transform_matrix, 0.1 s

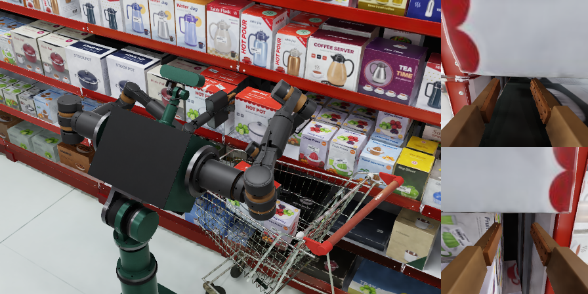R 773 -161 203, 96 24 14, -14 0 99, 30. L 776 95 202, 99 -14 9, 9 0 -100, 32. Base. Head 0 30. Camera -827 -906 1237, 69 46 -56, 55 -83 0
right matrix: -0.240 -0.140 0.961 0.773 0.970 0.002 0.242 -0.161 -0.035 0.990 0.135 0.203; gripper: 0.030
left matrix: -0.138 0.089 0.986 0.776 -0.990 0.000 -0.138 0.095 -0.012 -0.996 0.088 0.202; gripper: 0.032
base: 0.000 0.000 0.000
head: 0.000 0.521

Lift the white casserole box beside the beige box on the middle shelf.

right matrix: -0.241 -0.142 0.960 0.774 0.970 0.003 0.244 -0.158 -0.037 0.990 0.137 0.203
left matrix: -0.139 0.088 0.986 0.776 -0.990 0.000 -0.140 0.090 -0.012 -0.996 0.087 0.201; gripper: 0.031
